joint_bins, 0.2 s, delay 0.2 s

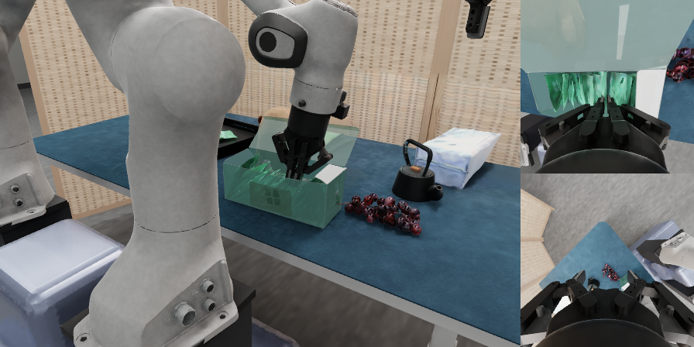R joints -23 -23 -19 -130 -8 107 50, 305 -560 364, -1 1 -100, -73 69 1, 85. L joints -28 36 -35 -106 30 122 -125, 317 -252 78, 0 20 -98, 2 -98 -20, 5. Camera -301 -589 392, 76 52 -40, 56 -83 0

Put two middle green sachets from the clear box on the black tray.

128 128 128 128 128 128 128 255 126 127 127 135 125 121 129 0
